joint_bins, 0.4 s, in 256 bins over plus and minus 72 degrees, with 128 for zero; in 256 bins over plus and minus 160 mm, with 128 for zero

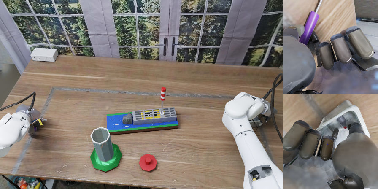R joints -25 -28 -24 -66 -56 -61 39, 612 -515 31, 0 0 -100, -17 99 0, 24, tips -56 -145 231, -54 -178 230, -27 -144 133, -6 -146 124, 10 -148 125. L joints 5 75 86 -101 43 28 -26, 533 489 12, -16 51 -85, 96 30 0, 16, tips -59 151 220, -58 176 221, -29 150 123, -9 152 120, 9 156 115. Camera 20 -27 878, 65 1 -76, 2 -100 0

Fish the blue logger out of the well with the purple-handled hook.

128 116 121 109 120 120 151 72 128 128 128 128 128 128 128 128 128 128 128 128 128 128 128 122 139 122 110 121 132 120 0 128 128 128 128 128 128 128 128 128 128 128 128 128 128 128
